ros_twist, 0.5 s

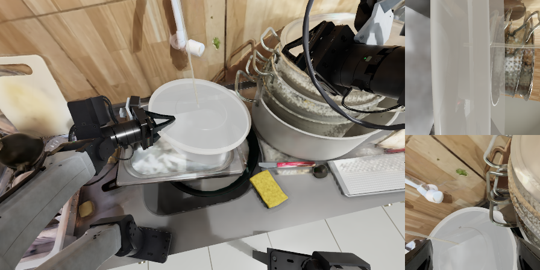R 354 -123 482, 76 48 -44, 11 -76 -64, 69. L 298 162 321, 62 -72 -32, 20 -25 95, 12. Camera 34 -4 716, 50 15 -86, 15 -98 -9

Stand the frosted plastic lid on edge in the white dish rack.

right_twist: {linear: {x: 0.000, y: 0.000, z: 0.000}, angular: {x: 0.00, y: 0.00, z: 0.00}}
right_gripper: {position: 0.070}
left_twist: {linear: {x: -0.014, y: 0.054, z: 0.109}, angular: {x: 0.29, y: 0.08, z: 0.43}}
left_gripper: {position: 0.000}
